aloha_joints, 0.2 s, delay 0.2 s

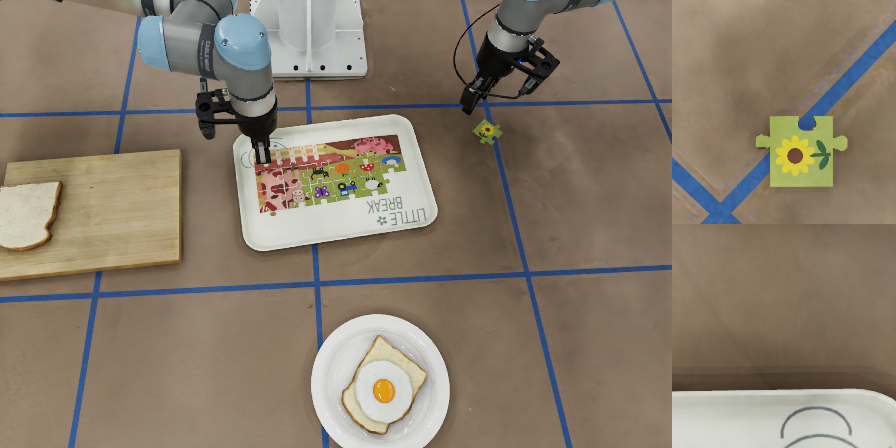R joints 20 -58 98 -88 103 160, 332 -104 17, 0 0 -100, -99 -10 0, 0. L joints -19 -85 -121 -108 -103 -121, 240 346 54, -1 0 -100, 68 -73 0, 55. Camera 852 -40 828, -41 8 -91, 8 100 5
[-0.330, -1.479, -2.118, -1.887, -1.795, -2.114, 0.63, 0.355, -1.007, 1.711, -1.531, 1.791, 2.791, 0.00]

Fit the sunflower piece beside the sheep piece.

[-0.390, -1.496, -1.981, -1.997, -1.837, -2.069, 0.63, 0.355, -1.007, 1.711, -1.531, 1.791, 2.791, 0.00]
